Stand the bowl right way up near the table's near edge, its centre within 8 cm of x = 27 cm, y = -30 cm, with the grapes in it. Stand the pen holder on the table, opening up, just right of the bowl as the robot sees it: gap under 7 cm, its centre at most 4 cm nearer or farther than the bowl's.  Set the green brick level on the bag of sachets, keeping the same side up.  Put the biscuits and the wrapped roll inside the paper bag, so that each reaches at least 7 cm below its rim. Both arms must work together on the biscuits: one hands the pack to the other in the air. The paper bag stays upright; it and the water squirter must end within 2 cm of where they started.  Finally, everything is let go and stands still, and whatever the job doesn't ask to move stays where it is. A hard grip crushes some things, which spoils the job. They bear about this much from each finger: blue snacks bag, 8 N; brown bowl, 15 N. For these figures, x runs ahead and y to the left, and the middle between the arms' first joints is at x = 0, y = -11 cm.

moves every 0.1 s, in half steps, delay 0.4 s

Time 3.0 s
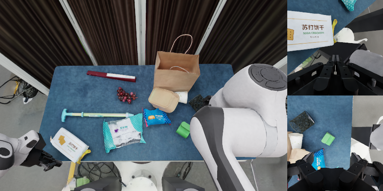C565 R560643290499600498499498400085e559558172 L406688254545587479569452447001e431551197

L497506500
L497504500
hold
hold
hold
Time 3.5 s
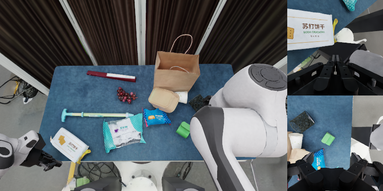C565 R560643290499600498499498400085e559558172 L406689254546586479570451448001e430550199

hold
hold
hold
L503508500
L503518500
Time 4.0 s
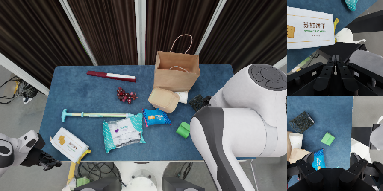C565 R560643290499600498499498400085e559558172 L406689254546586479570450449001e429550202

L503542500
L504566498500498500499
L507584498
L509592494
L508584496
L507574498497506498499
L511552505498506499499
L511532515
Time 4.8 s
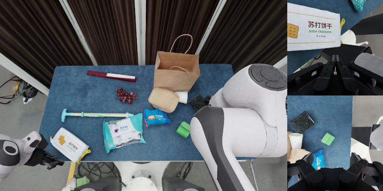C565 R560643290499600498499498400085e559558172 L406700255546587482572451451001e425551211

L518516523499496502499
L526508529499488504499
L533504529497478508499
L539502528495470511499
R489502502500494500460 L543500526495466511499
